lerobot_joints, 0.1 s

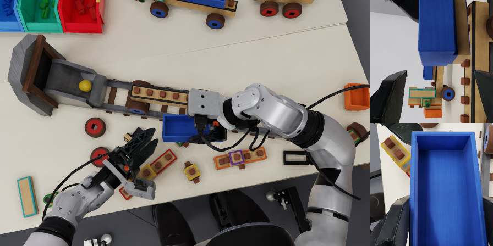R joints -83 -44 40 -2 58 72 44, 280 23 169, 0 71 -70, 97 -17 -17, 52. L joints 83 119 61 -13 6 -31 30, 273 107 165, 57 -81 -13, -20 1 -98, 54. Camera 138 62 822, 23 -4 -97, -17 -98 0
{"right_j1.pos": -83.0, "right_j2.pos": -43.9, "right_j3.pos": 40.0, "right_j4.pos": -1.7, "right_j5.pos": 58.1, "right_j6.pos": 71.9, "right_j7.pos": 44.2, "right_grip.pos": 64, "left_j1.pos": 82.9, "left_j2.pos": 118.5, "left_j3.pos": 60.8, "left_j4.pos": -12.7, "left_j5.pos": 5.6, "left_j6.pos": -31.1, "left_j7.pos": 29.8, "left_grip.pos": 66}

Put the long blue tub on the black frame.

{"right_j1.pos": -83.0, "right_j2.pos": -43.9, "right_j3.pos": 40.0, "right_j4.pos": -1.7, "right_j5.pos": 58.1, "right_j6.pos": 71.9, "right_j7.pos": 44.2, "right_grip.pos": 14, "left_j1.pos": 83.2, "left_j2.pos": 116.6, "left_j3.pos": 60.2, "left_j4.pos": -12.1, "left_j5.pos": 7.4, "left_j6.pos": -33.8, "left_j7.pos": 30.4, "left_grip.pos": 65}
